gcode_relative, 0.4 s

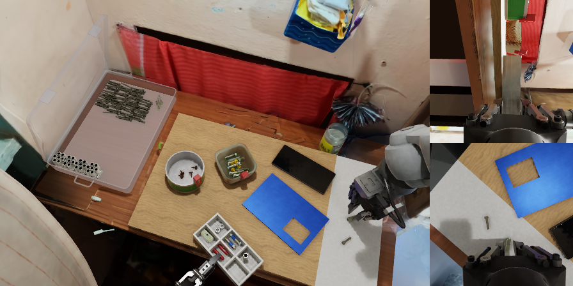R 304 -368 73, -1 1 -100, 99 17 -1, 18. L 299 -27 48, 49 -87 0, 1 0 100, 30. Camera 123 27 896, 49 -14 -86, -27 -96 0

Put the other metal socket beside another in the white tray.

T1 G91 G1 X-0.3 Y-3.8 Z0.3 A-0.5 B-0.2 C-1.4 S17.6
T2 G91 G1 X0.0 Y0.0 Z0.0 A0.0 B0.0 C0.0 S0.0
